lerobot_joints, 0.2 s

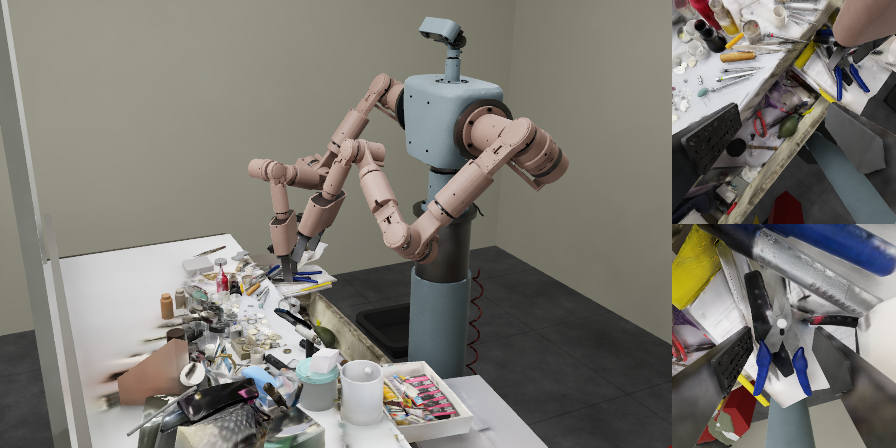R joints -56 85 65 -81 25 114 57, 409 -203 35, -10 6 -99, -49 -87 -1, 58. L joints -130 -104 161 -101 -22 103 -39, 424 -4 187, 28 -29 -92, -72 -70 0, 82. Camera 943 1678 908, -32 -88 -34, -94 34 0
{"right_j1.pos": -55.8, "right_j2.pos": 84.9, "right_j3.pos": 65.0, "right_j4.pos": -81.4, "right_j5.pos": 25.0, "right_j6.pos": 113.7, "right_j7.pos": 57.0, "right_grip.pos": 71, "left_j1.pos": -129.5, "left_j2.pos": -103.6, "left_j3.pos": 161.3, "left_j4.pos": -100.8, "left_j5.pos": -22.3, "left_j6.pos": 102.9, "left_j7.pos": -38.7, "left_grip.pos": 100}

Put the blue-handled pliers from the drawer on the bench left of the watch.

{"right_j1.pos": -55.8, "right_j2.pos": 84.9, "right_j3.pos": 65.0, "right_j4.pos": -81.4, "right_j5.pos": 25.0, "right_j6.pos": 113.7, "right_j7.pos": 57.0, "right_grip.pos": 71, "left_j1.pos": -129.2, "left_j2.pos": -103.5, "left_j3.pos": 161.9, "left_j4.pos": -101.6, "left_j5.pos": -22.2, "left_j6.pos": 103.0, "left_j7.pos": -38.6, "left_grip.pos": 100}
